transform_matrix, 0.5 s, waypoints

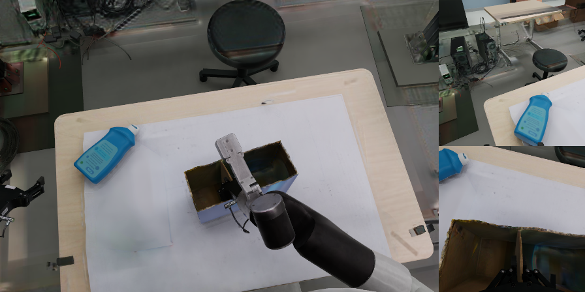R 413 -10 157, 57 19 -80, 31 -95 -1, 5. L 464 440 233, 76 -29 -58, -36 -93 -1, 69. Camera 163 55 1057, 35 -6 -93, -16 -99 0
right matrix: 0.763 0.307 0.569 0.413 0.242 -0.952 0.190 -0.010 0.600 -0.007 -0.800 0.157; gripper: 0.005
left matrix: 0.542 -0.360 0.760 0.464 -0.215 -0.933 -0.288 0.440 0.813 -0.008 -0.583 0.233; gripper: 0.069

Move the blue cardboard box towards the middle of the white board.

right matrix: 0.764 0.305 0.569 0.413 0.242 -0.952 0.186 -0.011 0.599 -0.004 -0.801 0.146; gripper: 0.000
